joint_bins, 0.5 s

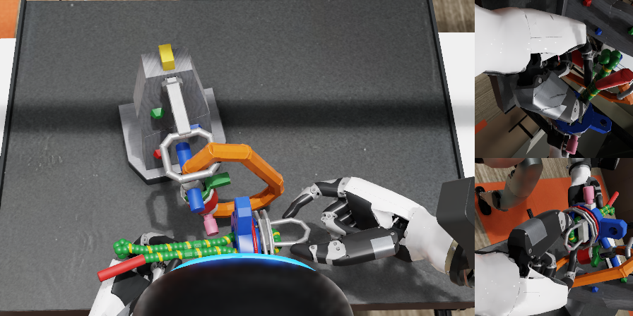R joints -19 -92 49 -23 66 -14 15, 222 -64 203, -18 97 -13, 93 12 -36, 35, tips 5 75 184, -5 127 180, -14 82 116, -32 84 115, -51 89 116. L joints 19 38 -45 -6 -62 -47 -14, 204 59 189, 42 -63 66, -89 -16 42, 18, tips -3 -81 181, -12 -118 178, -21 -81 116, -38 -83 114, -56 -87 113. Camera 2 17 861, 42 -3 -91, -1 -100 3

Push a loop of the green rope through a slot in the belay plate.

128 128 128 128 128 128 128 27 128 128 128 128 128 128 128 128 128 128 128 128 128 128 128 125 118 124 129 141 130 139 22 128 128 128 128 128 128 128 128 128 128 128 128 128 128 128
